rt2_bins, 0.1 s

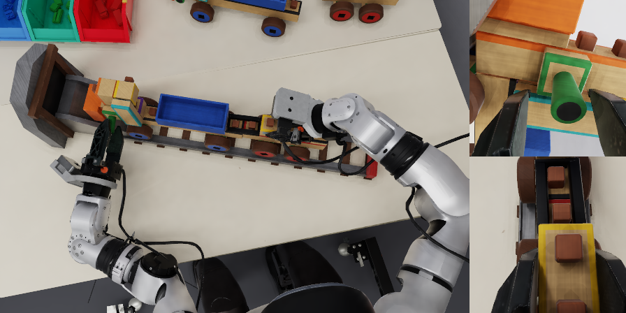R 353 -47 102, 23 67 -71, 94 -33 -1, 31. L 397 244 110, 94 -34 0, 8 21 98, 37. Camera 138 62 822, 23 -4 -97, -17 -98 0

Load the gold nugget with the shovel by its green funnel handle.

0 128 128 128 128 128 128 255 128 128 128 128 128 128 142
